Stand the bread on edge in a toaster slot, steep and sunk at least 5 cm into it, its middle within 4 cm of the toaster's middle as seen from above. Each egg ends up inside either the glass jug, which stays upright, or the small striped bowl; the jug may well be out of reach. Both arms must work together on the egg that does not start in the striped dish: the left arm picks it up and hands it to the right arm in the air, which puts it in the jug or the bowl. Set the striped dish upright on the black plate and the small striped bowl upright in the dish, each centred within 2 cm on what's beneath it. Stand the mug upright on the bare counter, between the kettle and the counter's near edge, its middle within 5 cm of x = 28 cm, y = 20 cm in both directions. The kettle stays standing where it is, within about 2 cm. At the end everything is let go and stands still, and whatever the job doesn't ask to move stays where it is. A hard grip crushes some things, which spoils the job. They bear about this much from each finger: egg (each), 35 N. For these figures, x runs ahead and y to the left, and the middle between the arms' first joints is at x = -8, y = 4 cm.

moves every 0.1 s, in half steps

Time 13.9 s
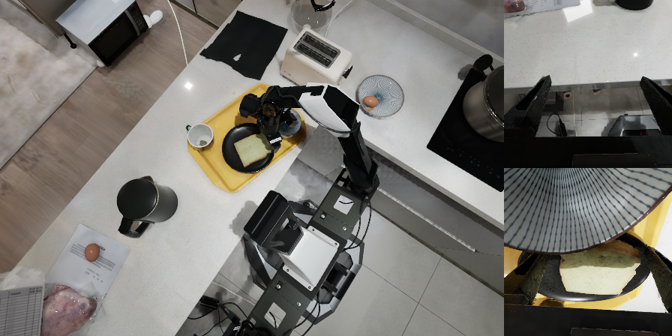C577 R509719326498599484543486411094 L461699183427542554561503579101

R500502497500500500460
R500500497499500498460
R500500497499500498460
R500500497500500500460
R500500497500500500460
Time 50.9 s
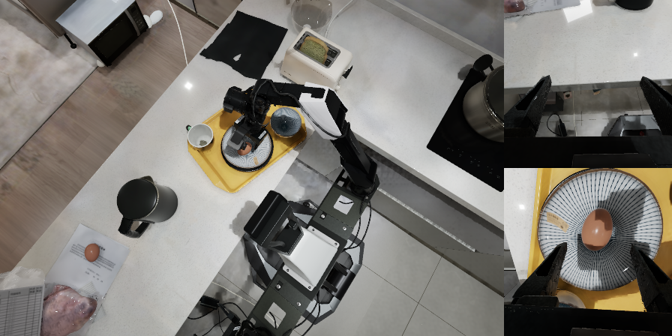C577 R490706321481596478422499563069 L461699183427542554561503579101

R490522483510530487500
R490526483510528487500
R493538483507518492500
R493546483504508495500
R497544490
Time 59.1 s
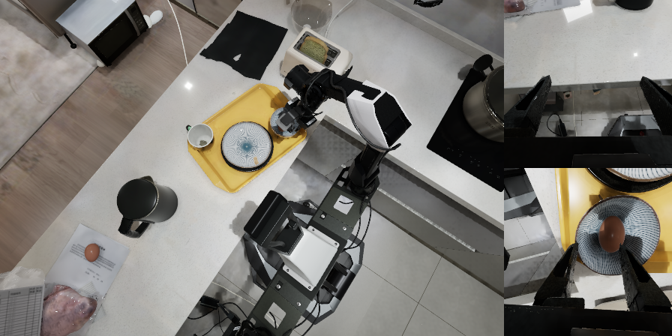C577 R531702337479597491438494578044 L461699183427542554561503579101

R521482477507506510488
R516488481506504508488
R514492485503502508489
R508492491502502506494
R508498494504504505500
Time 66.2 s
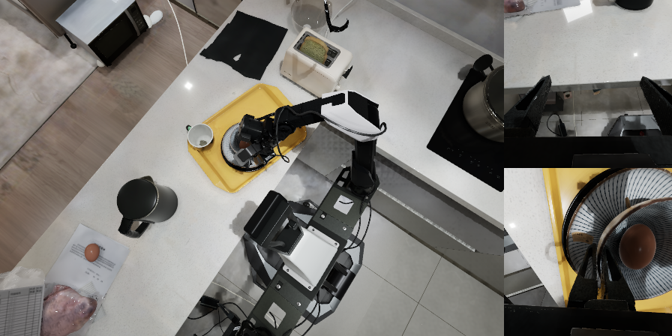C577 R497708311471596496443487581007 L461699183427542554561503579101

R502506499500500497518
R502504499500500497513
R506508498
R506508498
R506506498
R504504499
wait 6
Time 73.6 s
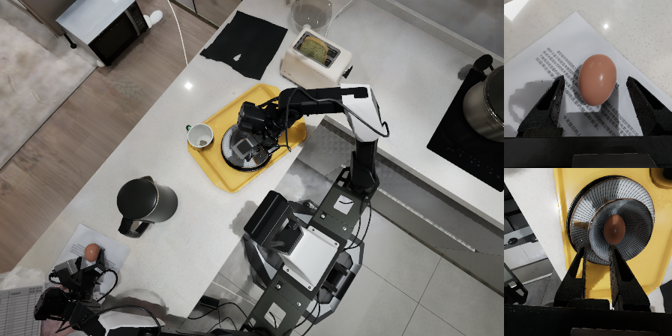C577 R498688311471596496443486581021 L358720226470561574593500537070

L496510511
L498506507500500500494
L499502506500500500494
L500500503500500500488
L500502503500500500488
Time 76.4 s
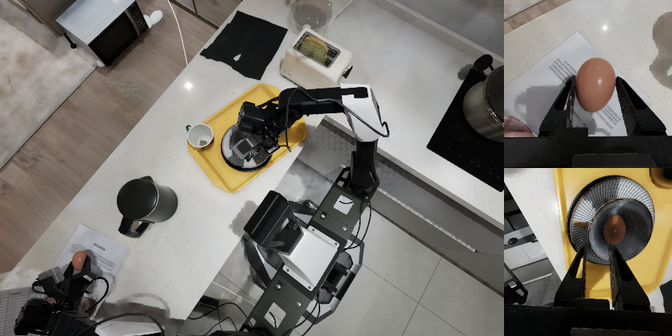C577 R498688311471596496443486581021 L359705224471561574593500537045

hold
L505488504501502502500
L512476506501504504500
L524452512503508510500
L531436519505510514500
L531438519505510514500
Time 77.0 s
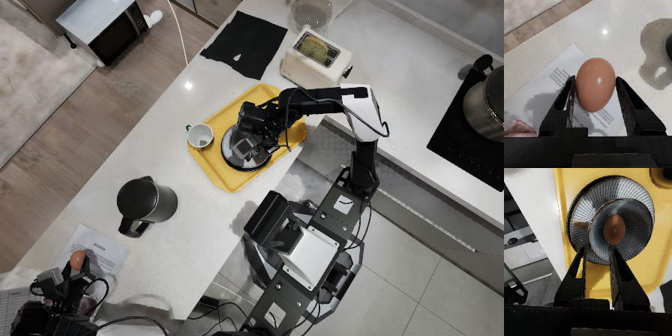C577 R498688311471596496443486581021 L363697225470557576594506532045

L533440521503510515500
L539442523503512515500
L545438527505514516500
L533452521504510512500
L534456522503510515500
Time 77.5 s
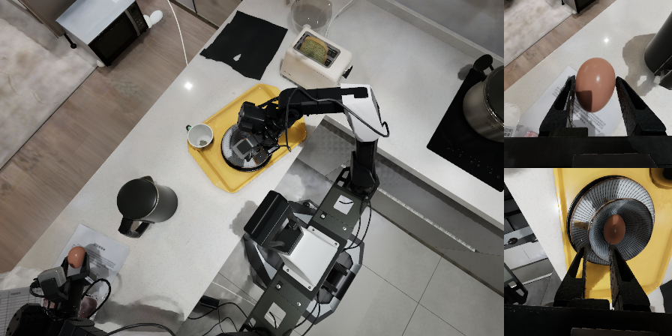C577 R498688311471596496443486581021 L371683230470551581596517524045

L542454526503514518500
L551446529506516518500
L537454523505512514500
L538458521503512515500
L545460527503514518500
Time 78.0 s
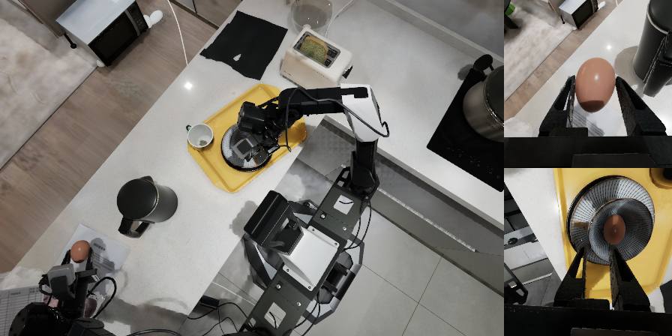C577 R498688311471596496443486581021 L380673235473545585594530514045

L555454531506516518500
L537462523505512514500
R498498497498502501540 L538466521503512515500
R495496494495502504540 L546466528504514519500
R495496494495500506536 L555460531507516520500
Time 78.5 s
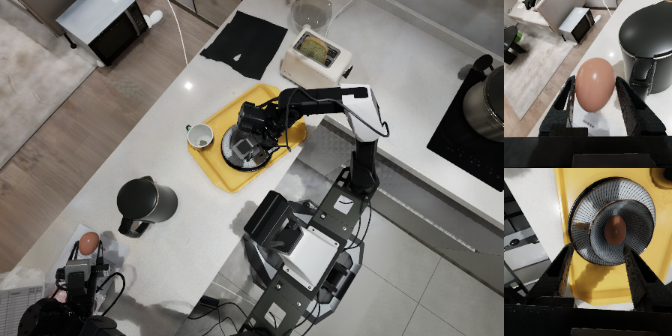C577 R497688310471595494444487582059 L391664241478538590590543504045

R490490490490500510517 L558454532507518522500
R487486485487502512506 L559460533505520524500
R484484489487502512500 L553468531505518521500
R484482485483502515500 L555470531507516520500
R480480483481504519500 L562472534507518522500
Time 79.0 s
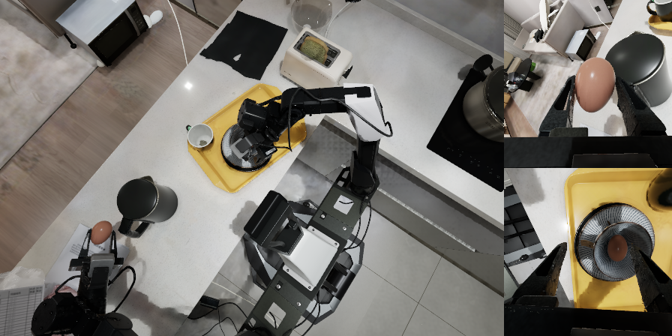C577 R493685305461590482444493583070 L404656248485530594579561493045

R482480486483504517500 L555476531507516520500
R482480486482504516500 L555478531507516520500
R479476481479504518500 L562482534505520524500
R482482486485504516500 L553486528504518519500
R482482486483504517500 L556488528506516518500
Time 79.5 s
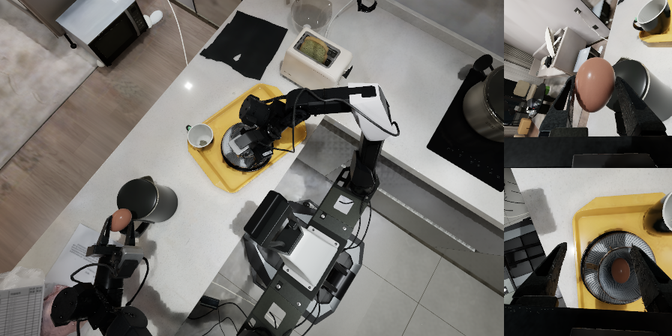C577 R488680300448579469447499585070 L417651256494524597564575485045

R479478481477504519500 L562492534507518522500
R483482487483504515500 L556494528506518518500
R485482486485504516500 L553498528506518518500
R480476480478504521500 L559502533507518522500
R484482485482502516500 L553504528505516516500
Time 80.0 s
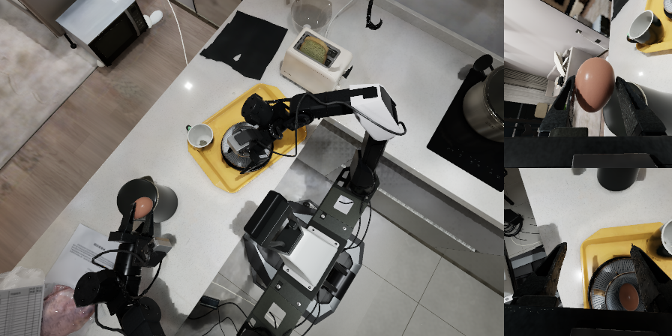C577 R482675295436564457449507586070 L430651263505520598546586480045

R484482485483502515500 L556506528506516518500
R479478481479504518500 L561510532508518524500
R484482485485502516500 L556512528505518516500
R485484483485502516500 L553518528503518515500
R481478477479502518500 L558526532505518521500
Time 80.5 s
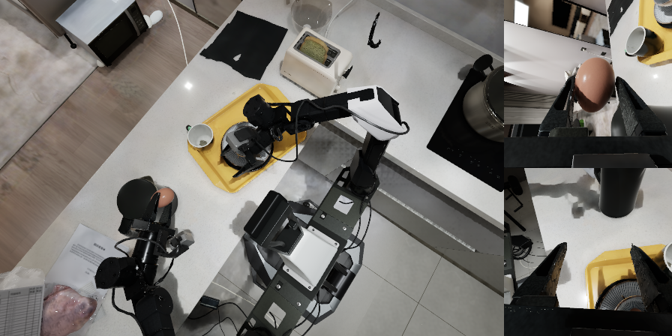C577 R477670291427547450450514585070 L442653269515516597525595480045

R485482479482500516500 L554528530503516518500
R487486482485500513500 L554536530502516516500
R487486482485502513500 L555538531504518519500
R487488482487500512500 L554540530503516518500
R493494488492500509500 L545544524501512512500
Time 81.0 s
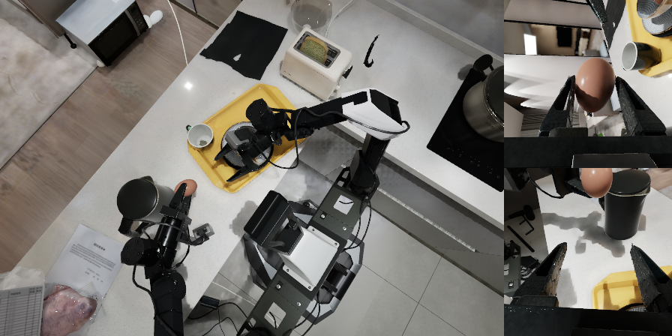C577 R474666287422532446449518584070 L453660275525516595507598481045

R497496492495500504500 L537538520502512509500
R498500494497500502500 L529532516502510509500
R496498495 L524524512500506507500
R499500496497500502500 L522520509501506504500
R499500496 L516516508501504504500
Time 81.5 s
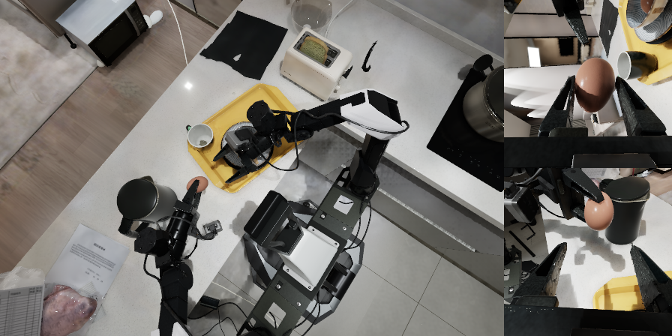C577 R473665286421528445449519584070 L460667279530517594498598483045

L513514508
L513514508500504503500
L512516506
L512516506500504503500
L512514506
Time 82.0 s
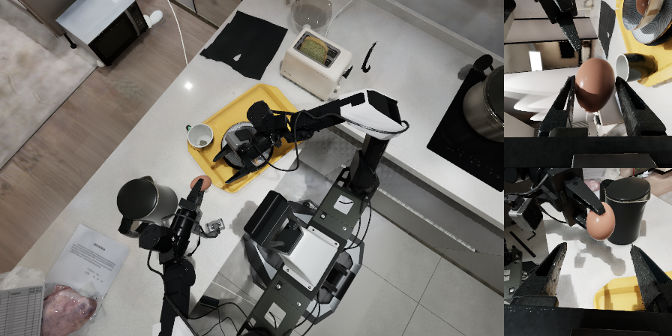C577 R473665286421527445449519584070 L461669280532518593494598483045

L509508506
L507506502
L506502501
L506502501
L504502502
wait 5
R488502494
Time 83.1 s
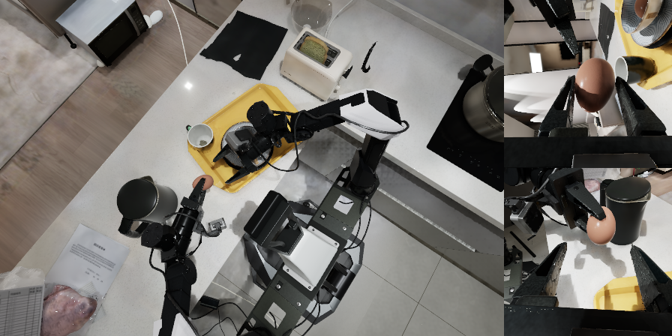C577 R473665286421527445449520584070 L462670281533518593494598483045

R476504491
R460510482
R455512479
R460514480
R468514484
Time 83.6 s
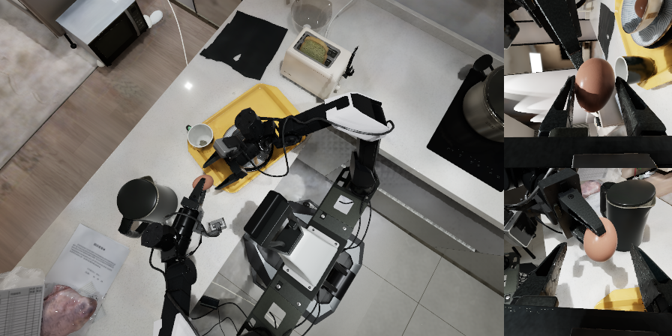C577 R466667282421527444448520583070 L462670281533518593494598483045

R475512486
R478508487
R482506489
R484504492
R485504493
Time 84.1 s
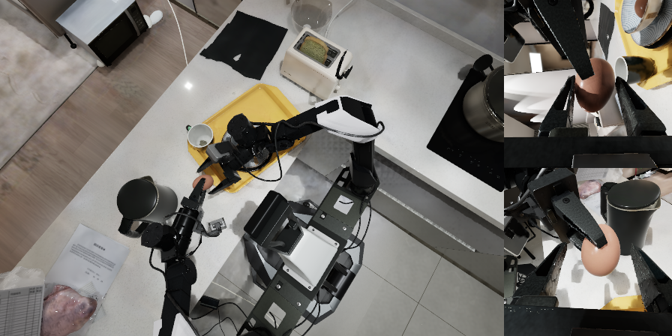C577 R461669279422528444448520583070 L463670281533518593494598483045

R485504493
R485504493
R489504496
R494502499500500500494
R497500502500500500494
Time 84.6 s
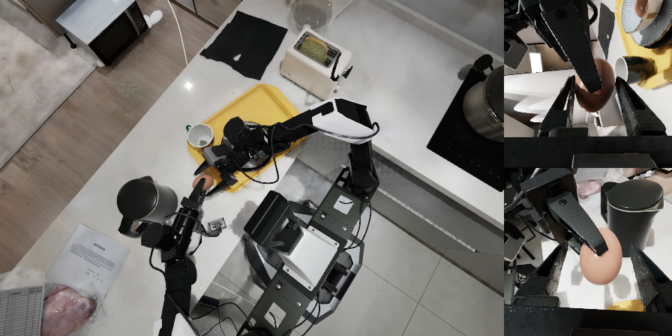C577 R459670277422528444448520583068 L463670281533518593494598483045

R497498502500500500488
R498498504500502500488
R498498504500502500488
R501500502500500500488
R501500502500500500488
